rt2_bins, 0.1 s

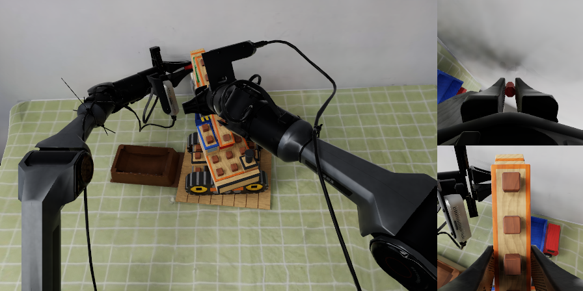R 456 40 217, 72 26 -64, 33 -94 -1, 31. L 627 118 130, 59 -80 -15, 43 14 89, 12. Camera 13 -3 711, 54 5 -84, 1 -100 -5

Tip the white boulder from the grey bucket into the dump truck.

0 128 128 128 128 128 128 186 128 128 128 128 128 128 238
